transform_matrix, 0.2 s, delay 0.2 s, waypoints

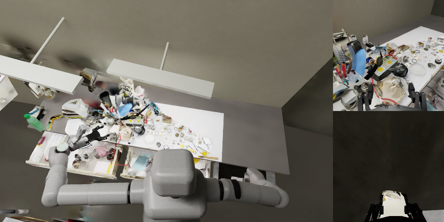R 81 -617 -180, -13 -39 -91, 95 -32 0, 34. L 406 428 204, 58 -75 -31, -79 -61 0, 68. Camera -112 37 1357, 50 -1 -87, -3 -100 0
right matrix: 0.290 0.948 -0.129 0.081 0.866 -0.317 -0.386 -0.617 -0.407 0.000 -0.913 -0.180; gripper: 0.034
left matrix: 0.190 -0.792 0.581 0.406 -0.249 -0.611 -0.751 0.428 0.950 -0.002 -0.313 0.204; gripper: 0.068

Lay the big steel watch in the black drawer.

right matrix: 0.289 0.948 -0.131 0.081 0.866 -0.317 -0.386 -0.617 -0.408 -0.002 -0.913 -0.182; gripper: 0.000
left matrix: 0.190 -0.791 0.582 0.407 -0.249 -0.612 -0.750 0.428 0.950 -0.003 -0.314 0.204; gripper: 0.069
